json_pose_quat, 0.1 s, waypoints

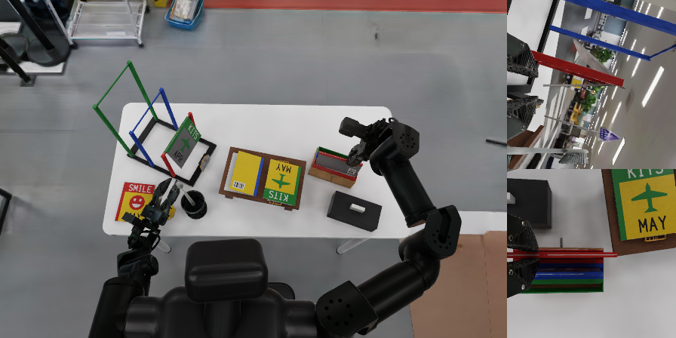R 525 -400 205, 7 20 -98, 95 -31 0, 7. L 465 243 97, 92 -39 9, -40 -86 31, 24. Camera 35 -48 1315, 37 -1 -93, 2 -100 2
{"right": {"position": [0.525, -0.400, 0.205], "rotation": [0.060, -0.805, -0.584, -0.085], "gripper": 0.007}, "left": {"position": [0.465, 0.243, 0.097], "rotation": [0.259, 0.675, -0.029, 0.691], "gripper": 0.024}}

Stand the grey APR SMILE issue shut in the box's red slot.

{"right": {"position": [0.524, -0.405, 0.196], "rotation": [0.066, -0.804, -0.583, -0.093], "gripper": 0.000}, "left": {"rotation": [0.260, 0.675, -0.024, 0.690], "gripper": 0.023}}
